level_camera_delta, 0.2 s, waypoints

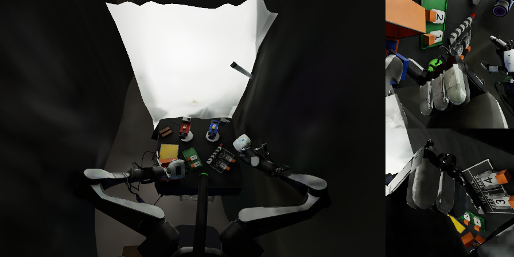R 295 1090 537, -1 100 0, 39 0 -92, 97, tips 26 133 65, 32 7 74, 20 72 4, 37 72 -9, 51 70 -22. L -105 1112 433, 0 100 1, 99 0 12, 6, tips 28 -88 78, 26 -55 80, 14 -73 20, 29 -74 7, 44 -78 -6. Camera 1182, -1 84 54, 100 1 0

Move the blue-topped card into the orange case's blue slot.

R500500500500500500500 L501508498499500499494t500500500
